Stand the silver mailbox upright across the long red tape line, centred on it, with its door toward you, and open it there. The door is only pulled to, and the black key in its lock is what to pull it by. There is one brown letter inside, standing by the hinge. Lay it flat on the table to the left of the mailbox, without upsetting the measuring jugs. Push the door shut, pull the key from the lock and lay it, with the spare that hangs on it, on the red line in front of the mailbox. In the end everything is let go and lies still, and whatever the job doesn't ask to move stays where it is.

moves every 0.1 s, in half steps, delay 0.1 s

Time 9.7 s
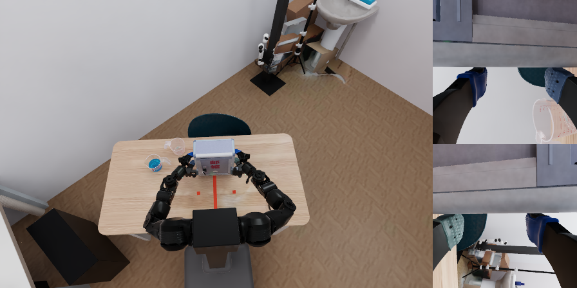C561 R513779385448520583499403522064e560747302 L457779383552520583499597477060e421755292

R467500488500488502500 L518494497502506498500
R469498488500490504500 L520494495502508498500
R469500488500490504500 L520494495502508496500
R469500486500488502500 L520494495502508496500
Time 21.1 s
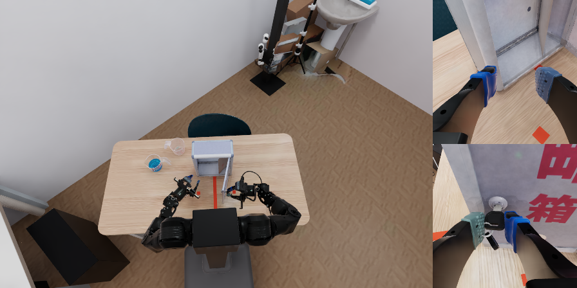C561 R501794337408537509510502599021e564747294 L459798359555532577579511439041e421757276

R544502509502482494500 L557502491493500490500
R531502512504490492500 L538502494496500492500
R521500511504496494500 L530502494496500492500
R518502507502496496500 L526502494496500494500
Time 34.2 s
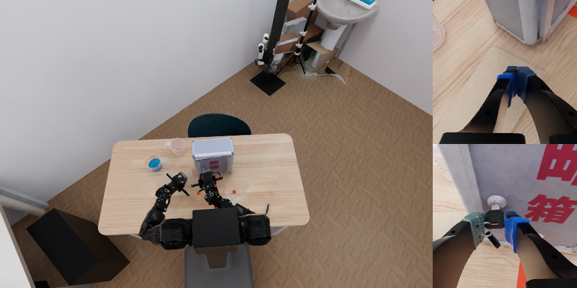C561 R471794368479541589597499523021e525766295 L445808364547559566571519433000e418755284

R492498505e469504482 L533498512499502482500
R496500498 L535498510499502478500
R496500498 L539500510499502476500
R496500498 L524500507501502486500
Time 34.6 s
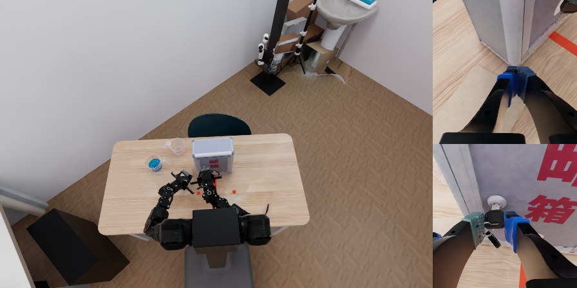C561 R470794370483542589598499520021e521766294 L453807366556551565572508431000e422757288

R496500498 L518498507501502490500e499494518
R496500498e485502485 L518498505499502488500e497492520
R496500498e485502483 L516500505499502490500
R496500498 L510498507500500492500
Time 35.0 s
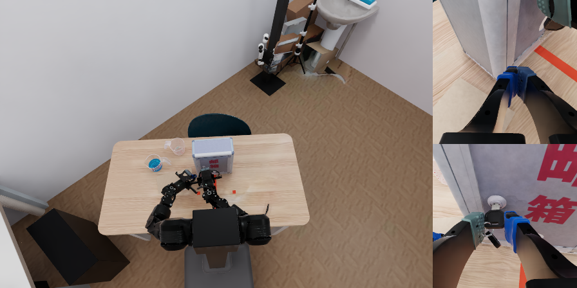C561 R470794370483542589598499519021e520767293 L458808366562546563571501430000e423757291

R496500498 L514498507501500490500
L518498505499502490500
L516500505499502490500
L510498505500500492500
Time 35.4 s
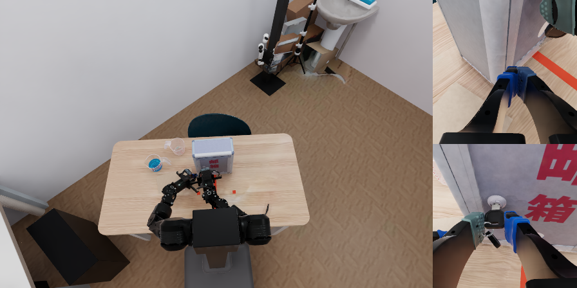C561 R470794370483543589598500519021e519767292 L460808368565543563571496429000e425757293

L504500502e493492510
Re491502491 Le490492507
Re491500491
L492498504
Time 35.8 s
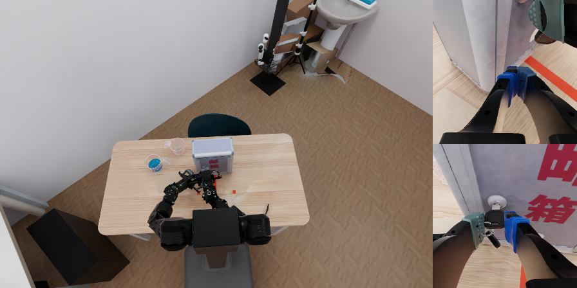C561 R470794370483542589598500519021e519767291 L462808367567541562570493428000e425756295

L494498504
hold
hold
hold
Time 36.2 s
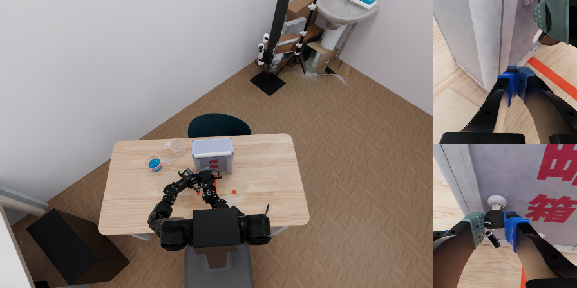C561 R470794370483543589598500519021e518767291 L462808368567541562570494429000e425756295

hold
hold
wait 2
R500500502500500500506 L513512511500508500506
L529524522500516500500
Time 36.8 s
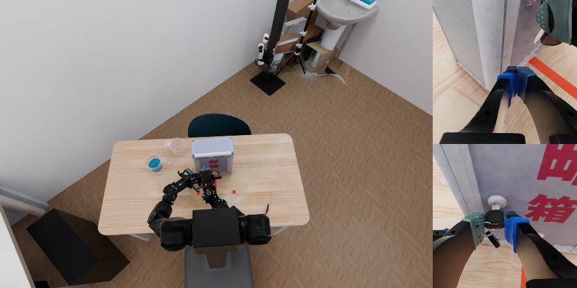C561 R470794370483542589598500519021e518767290 L461807368567541563570494429000e425756295

L534514526500512500500
L534494526502506500500
R502500496 L521492515
R503500490 L512498507
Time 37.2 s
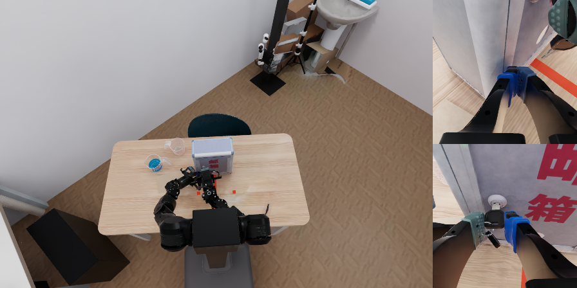C561 R470794370483543589598500519021e518767290 L464811371570542558566494425000e431755303

R503502484 L508496506
R505502480 L507496508
R509502479 L507496508
R513504477e504504470 L507496508
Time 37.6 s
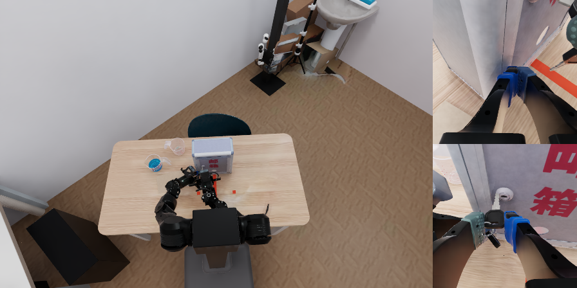C561 R468794367481542589598501521021e519767288 L465811372570542558566494425000e432755305

R536512474496494496500e528504466 L486496495
R558520473490488497500 L465496482
R565540486492494496500 L442498470e453488481
R558558498492502494500 L430502462e449484479
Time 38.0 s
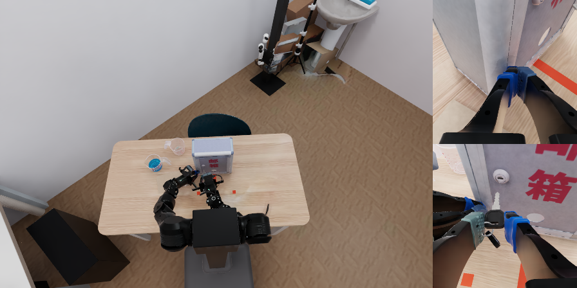C561 R472795362474545586596502527021e523768283 L461809372570540559566495425000e430754304

R540552498492504494500 L444504467
R536556504492506494500 L448494469500494502500
R536564508492506494500 L450486463500488500500
R534556508492506494500 L458492463498490500500
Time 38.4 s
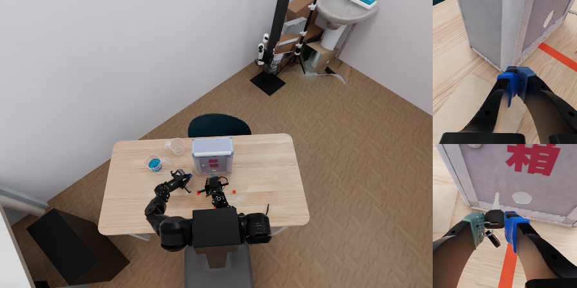C561 R479806361476550583596501527021e525768283 L450807367569540561568496426000e421752299

R528548508494506496500 L456490461500484502500
R528556506494508498500 L460480463504476502500
R523548485496506498500 L459474451502472500500e450466431
R514528471 L457478445500470500500e454460435
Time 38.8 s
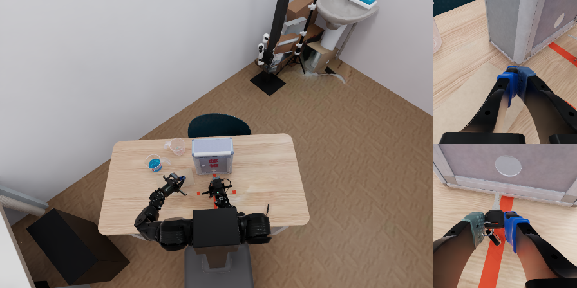C561 R483817361479554581597501524021e524768284 L441802362558537573579499438000e413749288

R506516460 L476492458498486500500
R507518456 L496506472
R509516456 L503504490
R509516456e515498479 L502502496
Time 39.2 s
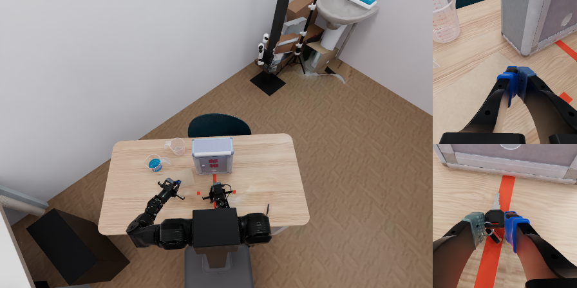C561 R484820354479553582597502524021e524768280 L437800357550538578584500446000e408744281

R509518458e513498483 L502502496
R512518467 L504502496
R513518477 L504502498
R511520479
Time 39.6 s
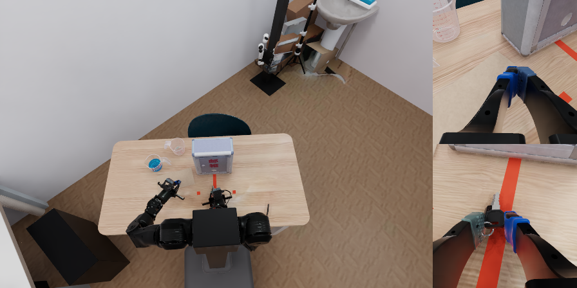C561 R483823348479553582597502524021e525768277 L437801356550538578584500446000e408744281

R511516487498502496522
R508508495498502496522
R506502500500502498514
R506500502
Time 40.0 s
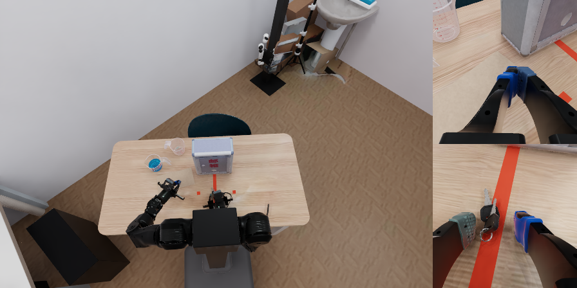C561 R484825345479554581597501524041e525768276 L437801356550538578584499446000e408744281

R506502500
R506502500
R506500500
R504474496
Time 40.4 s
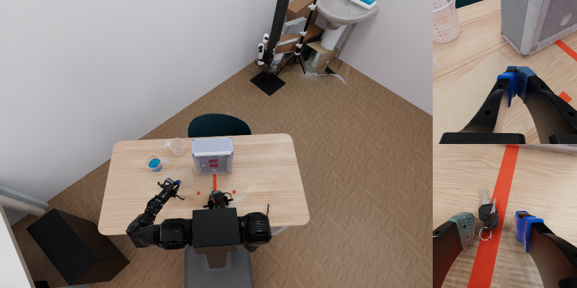C561 R484825345480554582597501523042e526768275 L437801356550538578584499446000e408744281

R505448490
R523436489504494500500
R545440489504488500500
R545464493502490496500
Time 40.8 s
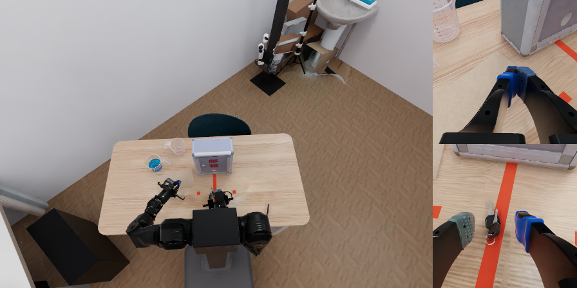C561 R485815344478554582597502525042e531767272 L437801356550538578584499446000e408744281

R550468497502488496500
R554466499502486498500
R562462504506486498500e561474486
R542480501504492496500
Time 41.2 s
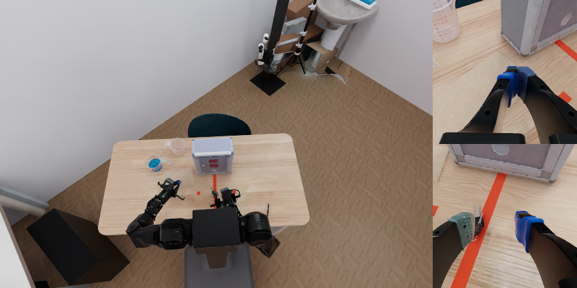C561 R493808344470552580594502534042e543763270 L437801356550538578584499446000e408744281

R536484498502494496500
R530482496500492498500
R534480502502494498500
R528486502502494498500
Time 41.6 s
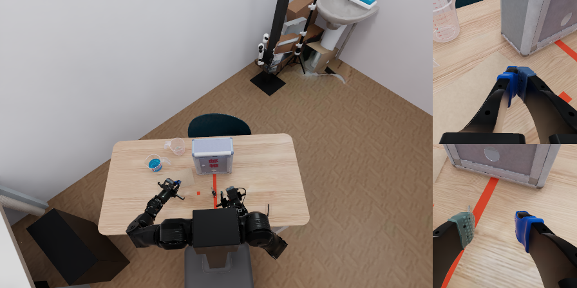C561 R499804344466551579592502538042e549760268 L437801356550538578584499446000e408744281

R522488499
R520488501502496498500
R516488501
R518490501502496498500
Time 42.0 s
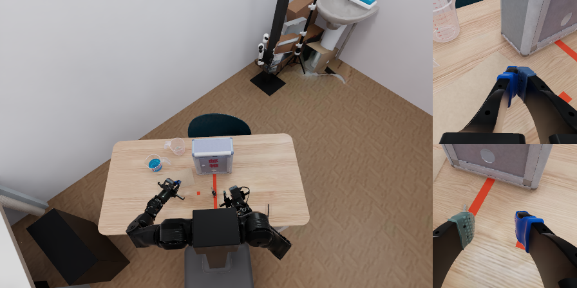C561 R503802344464551578591501541042e553758268 L437801356550538578584499446000e408744281

R516490501
R516492501
R508494500
R504498500
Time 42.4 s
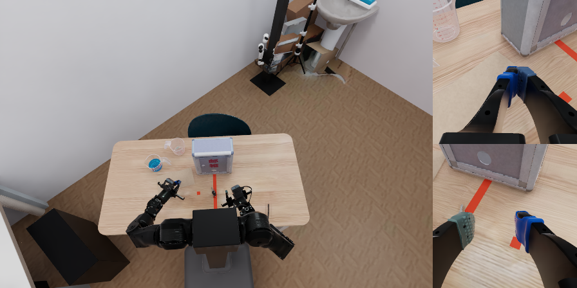C561 R505801344463550578591501542042e555756268 L437801356550538578584499446000e408744281

R504498500
R504498500
R504498500
hold
hold
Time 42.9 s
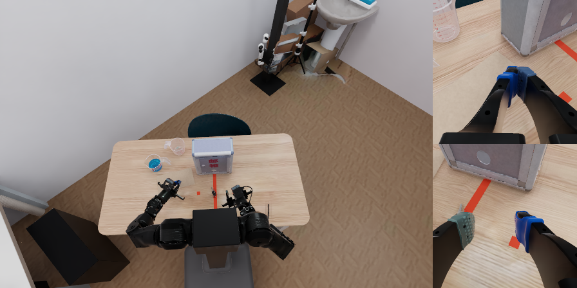C561 R505801344463551578591501542042e555756268 L437801356550538578584499446000e408744281

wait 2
L500500500500500500540
L500500500500500500540
L500500500500500500533
L500500500500500500514
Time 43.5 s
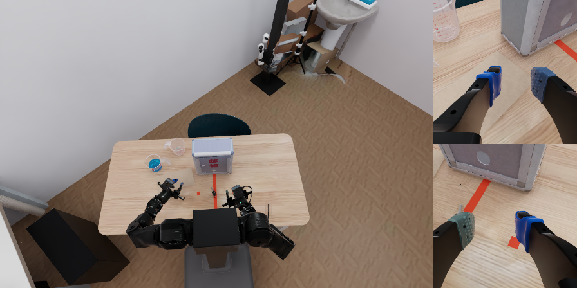C561 R506800344463550578591500542042e555756268 L437801356550538578584499446032e408744281

hold
hold
hold
hold
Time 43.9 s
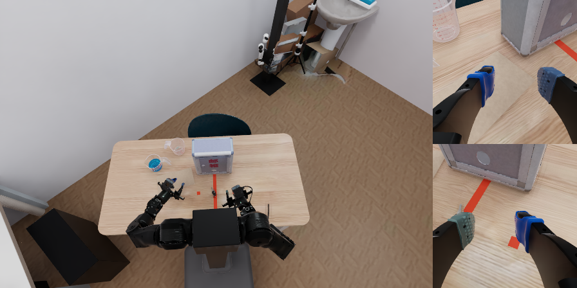C561 R506800344463550578591500542042e555756268 L437801356550538578584499446045e408744281

hold
hold
hold
hold
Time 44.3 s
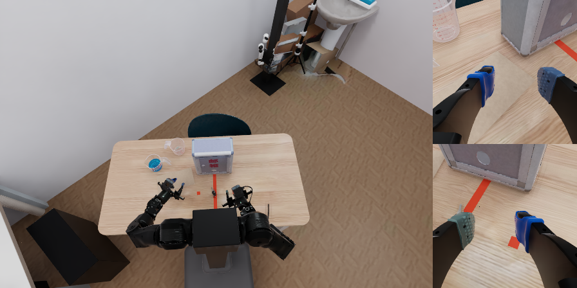C561 R506800344463550578591500542042e555756268 L437801356550538578584499446045e408744281

hold
hold
hold
hold
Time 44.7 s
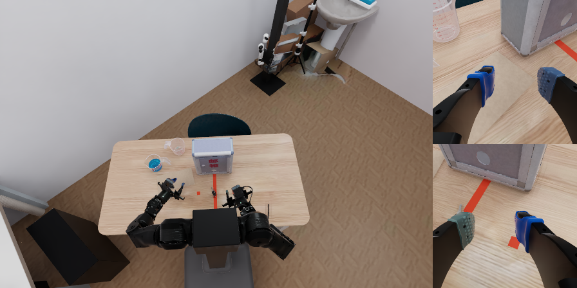C561 R506800344463550578591500542042e555756268 L437801356550538578584499446045e408744281

hold
hold
hold
hold
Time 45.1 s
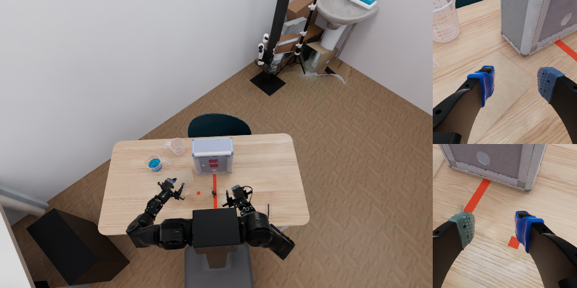C561 R506800344463550578591500542042e555756268 L437801356550538578584499446045e408744281

done
